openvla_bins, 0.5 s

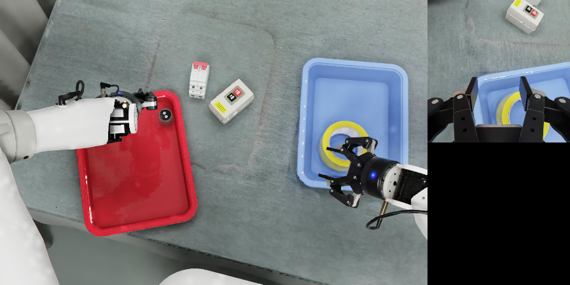R 237 43 1099, -56 -18 81, 30 -95 0, 54. L -191 -109 1206, -3 -33 94, -100 4 -1, 47. Camera 1237, 0 -26 -97

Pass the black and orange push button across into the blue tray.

128 128 128 128 128 128 157 91 143 125 124 125 117 133
